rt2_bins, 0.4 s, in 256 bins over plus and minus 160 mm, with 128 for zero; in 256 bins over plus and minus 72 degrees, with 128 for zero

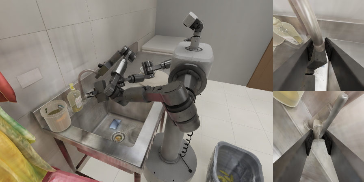R 723 105 380, 89 20 -41, 45 -48 75, 24. L 642 45 548, 69 12 -71, 16 -99 -1, 24. Camera 9 804 1052, 31 -76 -56, -93 -38 0

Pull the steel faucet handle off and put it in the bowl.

0 111 111 123 127 129 128 255 128 128 128 128 128 128 255
